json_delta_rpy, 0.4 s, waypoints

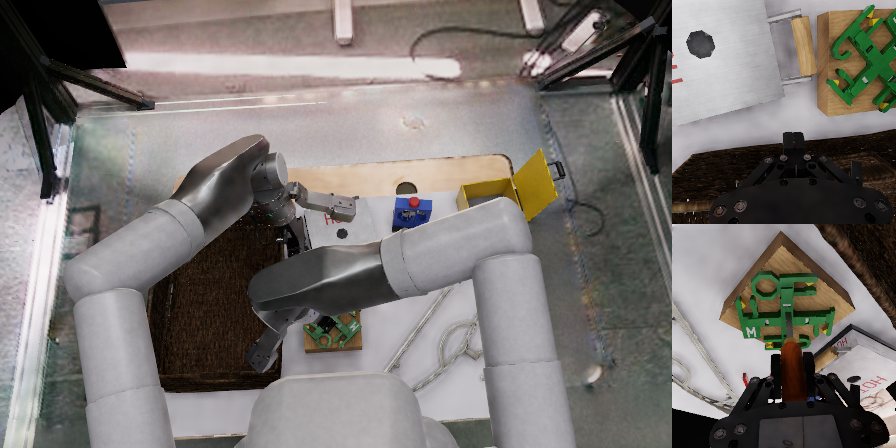R 325 22 131, 16 -18 -97, 74 67 0, 18. L 461 49 116, -19 -23 -96, -98 5 18, 0. Camera 14 -5 1238, 41 -1 -91, -7 -100 -2

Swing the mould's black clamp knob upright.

{"right": {"position": {"x": -2.3, "y": 2.6, "z": -6.0}, "rotation": {"roll": 0.1, "pitch": 0.2, "yaw": -0.1}, "grip": 0.00}, "left": {"position": {"x": 0.0, "y": 0.2, "z": -0.1}}}
